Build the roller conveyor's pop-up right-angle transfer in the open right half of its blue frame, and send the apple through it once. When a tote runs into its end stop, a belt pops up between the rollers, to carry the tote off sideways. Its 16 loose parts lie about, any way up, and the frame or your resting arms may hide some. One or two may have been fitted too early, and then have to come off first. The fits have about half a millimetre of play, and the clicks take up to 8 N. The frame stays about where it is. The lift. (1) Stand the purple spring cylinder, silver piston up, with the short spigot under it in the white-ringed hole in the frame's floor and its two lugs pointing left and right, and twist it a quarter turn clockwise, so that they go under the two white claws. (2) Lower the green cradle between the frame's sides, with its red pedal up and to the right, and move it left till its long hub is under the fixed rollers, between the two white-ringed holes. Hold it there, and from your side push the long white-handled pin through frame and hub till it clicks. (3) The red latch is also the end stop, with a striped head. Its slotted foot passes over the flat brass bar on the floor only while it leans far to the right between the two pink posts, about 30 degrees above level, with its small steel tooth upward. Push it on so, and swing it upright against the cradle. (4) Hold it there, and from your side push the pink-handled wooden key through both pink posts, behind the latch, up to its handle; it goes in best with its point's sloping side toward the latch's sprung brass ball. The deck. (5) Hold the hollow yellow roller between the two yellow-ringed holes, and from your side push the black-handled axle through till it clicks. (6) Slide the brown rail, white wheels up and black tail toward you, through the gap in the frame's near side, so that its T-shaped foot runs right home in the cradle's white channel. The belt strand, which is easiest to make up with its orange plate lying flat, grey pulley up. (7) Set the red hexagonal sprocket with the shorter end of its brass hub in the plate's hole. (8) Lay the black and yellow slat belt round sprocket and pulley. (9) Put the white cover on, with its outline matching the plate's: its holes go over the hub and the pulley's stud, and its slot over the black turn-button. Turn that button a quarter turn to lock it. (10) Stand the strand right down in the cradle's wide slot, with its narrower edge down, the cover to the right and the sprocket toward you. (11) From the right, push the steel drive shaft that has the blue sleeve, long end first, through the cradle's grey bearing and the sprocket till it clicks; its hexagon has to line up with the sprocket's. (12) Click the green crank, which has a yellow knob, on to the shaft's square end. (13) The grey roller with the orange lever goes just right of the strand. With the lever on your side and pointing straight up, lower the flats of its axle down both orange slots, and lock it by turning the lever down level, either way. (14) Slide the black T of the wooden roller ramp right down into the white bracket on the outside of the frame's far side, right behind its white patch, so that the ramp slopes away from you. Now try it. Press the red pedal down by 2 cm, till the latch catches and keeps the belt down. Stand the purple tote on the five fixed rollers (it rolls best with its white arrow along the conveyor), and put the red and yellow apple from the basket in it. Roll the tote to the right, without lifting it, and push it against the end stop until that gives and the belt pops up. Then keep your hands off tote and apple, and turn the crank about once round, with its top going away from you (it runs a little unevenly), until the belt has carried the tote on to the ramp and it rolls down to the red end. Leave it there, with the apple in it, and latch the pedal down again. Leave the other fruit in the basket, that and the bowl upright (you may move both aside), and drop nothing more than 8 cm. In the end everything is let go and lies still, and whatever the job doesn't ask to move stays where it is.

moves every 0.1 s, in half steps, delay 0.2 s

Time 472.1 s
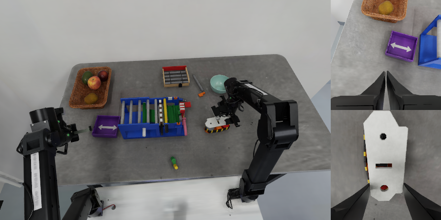C556 R574702372502600504476497597052 L413661334488583555597498524000

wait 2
R500506500
R500508500
R500512500
R500516498
R500518500
R500500500
R500500500
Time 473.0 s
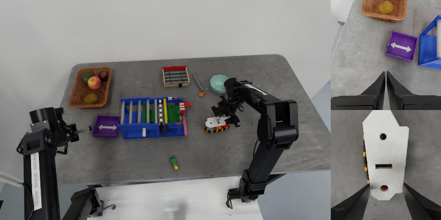C556 R574703372502600504476497597052 L413661334488583555597498524000

hold
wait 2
R501500496501500496490
R501496496500500490490
R501494494500500488490
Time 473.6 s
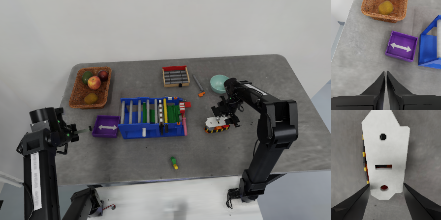C556 R574703372502600504476497597052 L413661334488583555597498524000

R501494492500500488490
R502494490498502487490
R502492490499502486490
R503494492499502492490
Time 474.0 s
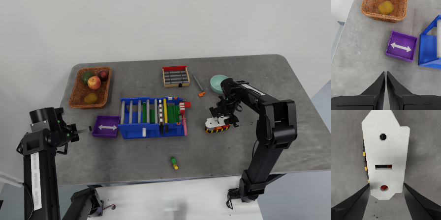C556 R574702372509599504476498597052 L413661334488583555597498524000

R503496496
R502496498
R502496498
R504496499
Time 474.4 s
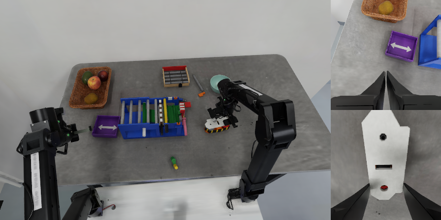C556 R573702371514599504476500597052 L413661334488583555597498524000

hold
hold
hold
hold
R502502500
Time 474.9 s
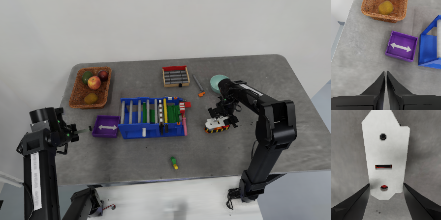C556 R574701371514599504477499597052 L413661334488583555597498524000

R504502501
R504502501
hold
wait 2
R500506500
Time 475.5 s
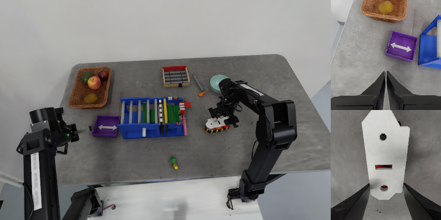C556 R574701371514599504477499597052 L413661334488583555597498524000

R500510500
R500512500
R500514500
R500516498
R500516500
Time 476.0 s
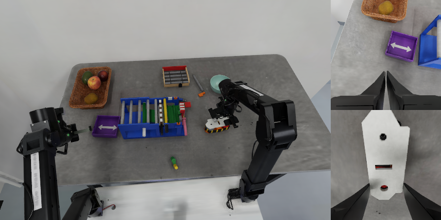C556 R574702371514599504477499597052 L413661334488583555597498524000

R500518500
R500518500
R500514500
R500512502
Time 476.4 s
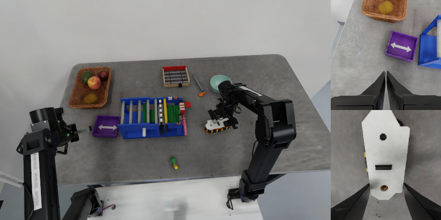C556 R574705371514599504477499597052 L413661334488583555597498524000

R500514500
R500512500
R500508500
R500506498
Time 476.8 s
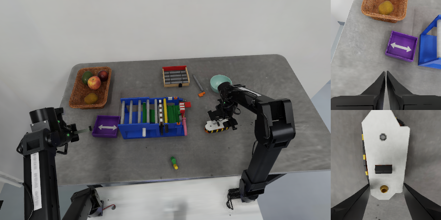C556 R574706371514599504477499597052 L413661334488583555597498524000

R500506498
R500500500
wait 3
R500500500500500500514
R500500500500500500510
R500500502500500500508
hold
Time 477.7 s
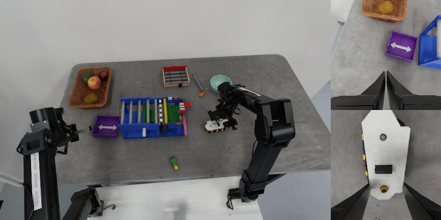C556 R574707371514599504477499597057 L413661334488583555597498524000

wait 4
R498480500
R496462499
R489454494502500502500
R481456491499500506500
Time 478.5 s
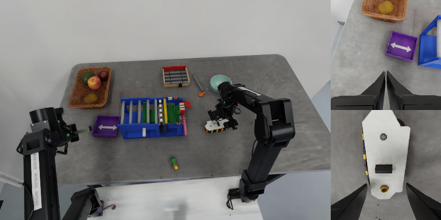C556 R574705371514599504477500597061 L413661334488583555597498524000

R474470487496500509500
R472484489498500512500
R474492487498500512500
R479492492498500510500
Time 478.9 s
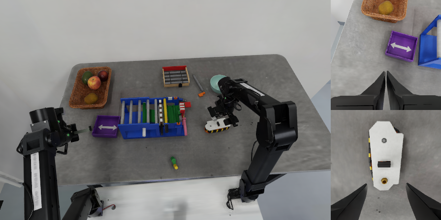C556 R571698370511599504476499597061 L413661334488583555597498524000

R481494491496502509500
R481494493498502510500
R481494494498500510500
R481494494499500508500
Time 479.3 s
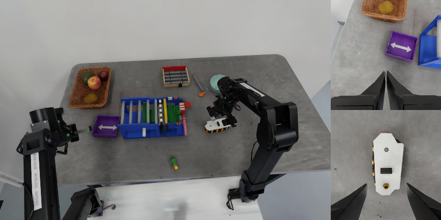C556 R568697369505600502476499597061 L413661334488583555597498524000

R487496496
R492496499
R496496499
R496496499
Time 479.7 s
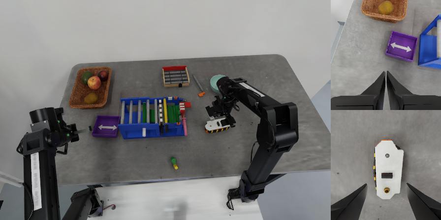C556 R566697368502600501475500597061 L413661334488583555597498524000

R496498499
R496498499
hold
hold
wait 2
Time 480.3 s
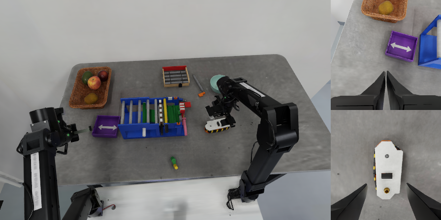C556 R566696368502600501476499597061 L413661334488583555597498524000

R496512501502502502485
R494522501502502502485
R494520501500502502491
R498518502
R500522500
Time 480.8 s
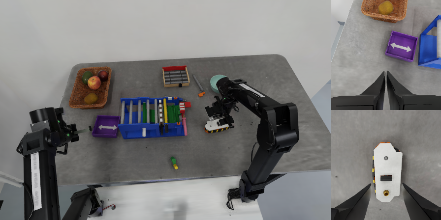C556 R565698368501600502477498597048 L413661334488583555597498524000

R500524498
R500524498
R500518500
R500518500
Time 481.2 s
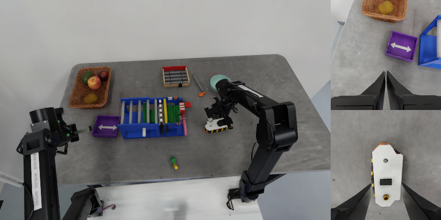C556 R565701368500600502477498597046 L413661334488583555597498524000

R500520498
R500518498
R500512498
R500508498
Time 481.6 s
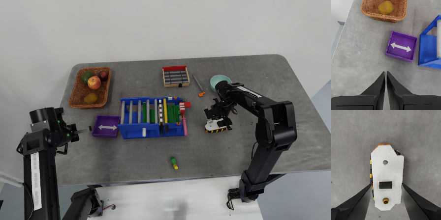C556 R565703368500600502477498597046 L413661334488583555597498524000

R500508498
R500508498
R500508498
R500506498
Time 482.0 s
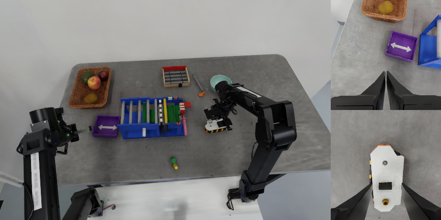C556 R565704368500600502477498597046 L413661334488583555597498524000

hold
hold
hold
R500500500500500500460
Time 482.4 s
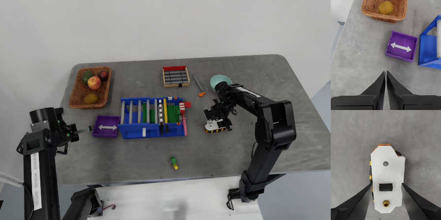C556 R565704368500600502477498597046 L413661334488583555597498524000

R500500500500500500460
R500500500500500500468
R500500500500500500480
R500500500500500500480
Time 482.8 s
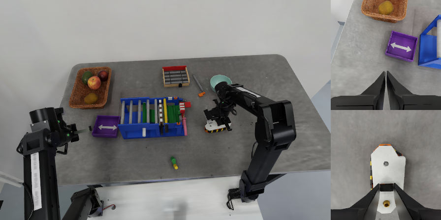C556 R565704368500600502477498597021 L413661334488583555597498524000

R500500500500500500480
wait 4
R500500500500546502490
R500500500500592502490
R500500500499620504490
R500500498499628504490
R500500498499630504490
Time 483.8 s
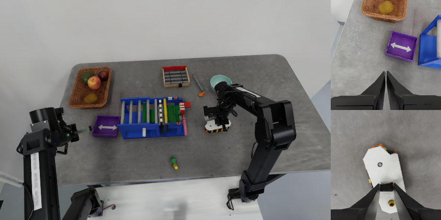C556 R565704368500600502501498600021 L413661334488583555597498524000

R500500498497630504490
R500500498497630504490
R500500500497632504490
R500500500499586504490
